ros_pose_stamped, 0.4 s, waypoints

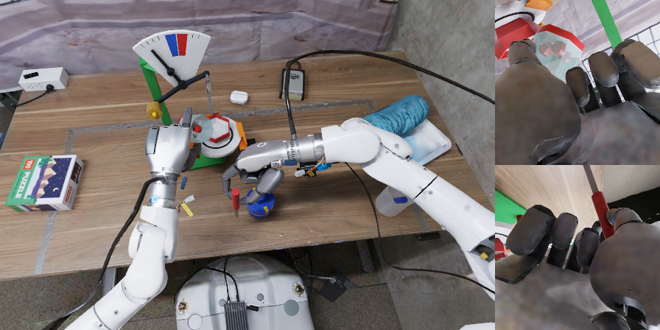R 363 -14 183, -45 45 -77, -70 -71 0, 12, tips -40 -154 232, -40 -175 233, -14 -136 142, 7 -136 145, 23 -141 130. L 546 76 210, 77 -15 -62, 64 14 76, 59, tips -43 130 233, -43 205 234, -12 139 144, 10 141 147, 28 145 133. Camera 98 -4 788, 50 -7 -86, -13 -99 0
right_pose: {position: {x: 0.3630, y: -0.0141, z: 0.1832}, orientation: {x: -0.871, y: 0.357, z: 0.313, w: 0.130}}
right_gripper: {position: 0.0125}
right_thumb: {thumb_x: -0.0399, thumb_y: -0.1540, thumb_z: 0.2322}
right_index: {index_x: -0.0399, index_y: -0.1747, index_z: 0.2335}
right_middle: {middle_x: -0.0143, middle_y: -0.1361, middle_z: 0.1421}
right_ring: {ring_x: 0.0074, ring_y: -0.1358, ring_z: 0.1452}
right_little: {little_x: 0.0231, little_y: -0.1415, little_z: 0.1298}
left_pose: {position: {x: 0.5460, y: 0.0763, z: 0.2101}, orientation: {x: 0.613, y: 0.659, z: 0.233, w: 0.369}}
left_gripper: {position: 0.0590}
left_thumb: {thumb_x: -0.0426, thumb_y: 0.1303, thumb_z: 0.2330}
left_index: {index_x: -0.0435, index_y: 0.2048, index_z: 0.2344}
left_middle: {middle_x: -0.0122, middle_y: 0.1388, middle_z: 0.1444}
left_ring: {ring_x: 0.0101, ring_y: 0.1406, ring_z: 0.1470}
left_little: {little_x: 0.0284, little_y: 0.1446, little_z: 0.1331}

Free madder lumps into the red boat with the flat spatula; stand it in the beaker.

right_pose: {position: {x: 0.3629, y: -0.0139, z: 0.1833}, orientation: {x: -0.871, y: 0.357, z: 0.313, w: 0.130}}
right_gripper: {position: 0.0000}
right_thumb: {thumb_x: -0.0402, thumb_y: -0.1535, thumb_z: 0.2324}
right_index: {index_x: -0.0399, index_y: -0.1746, index_z: 0.2334}
right_middle: {middle_x: -0.0143, middle_y: -0.1362, middle_z: 0.1419}
right_little: {little_x: 0.0231, little_y: -0.1416, little_z: 0.1297}
left_pose: {position: {x: 0.5874, y: 0.0675, z: 0.2126}, orientation: {x: 0.627, y: 0.587, z: 0.365, w: 0.359}}
left_gripper: {position: 0.0161}
left_thumb: {thumb_x: -0.0426, thumb_y: 0.1302, thumb_z: 0.2330}
left_index: {index_x: -0.0434, index_y: 0.2046, index_z: 0.2344}
left_ring: {ring_x: 0.0101, ring_y: 0.1406, ring_z: 0.1469}
